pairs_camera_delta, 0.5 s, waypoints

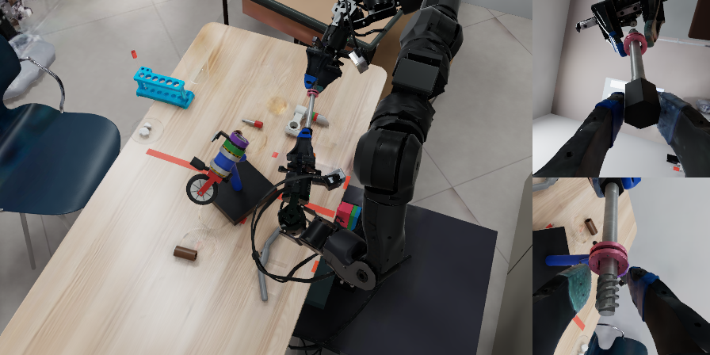R 102 -198 1279, -43 89 -14, -38 -33 -86, 25. L 85 -95 1244, 17 -94 29, 7 31 95, 21. Camera 1240, 0 -56 -83

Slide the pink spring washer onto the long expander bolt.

R: position x=-2 y=+14 z=-4 rotation rx=-0.3 ry=+0.2 rz=-0.5 grip=-25 | L: position x=-1 y=+0 z=+0 rotation rx=+0.0 ry=+0.0 rz=-0.1 grip=-21
